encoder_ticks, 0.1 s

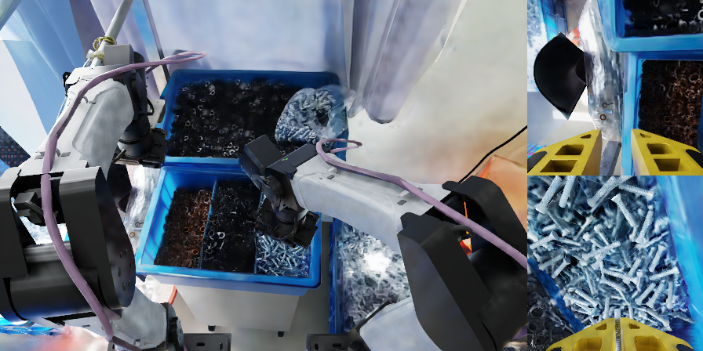R joints 36 85 49 -50 3 63, 205 -31 62, 9 0 -100, -45 -89 -4, 3. L joints 8 89 71 -58 -7 12, 320 234 144, 22 15 -96, -5 -99 -16, 19. Camera -87 9 710, 55 0 -83, 0 -100 0
2462,3013,2610,1475,2087,2764,3,2135,3066,2858,1390,1971,2189,19

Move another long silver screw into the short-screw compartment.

2480,3003,2569,1514,2105,2786,0,2135,3066,2858,1390,1971,2189,19
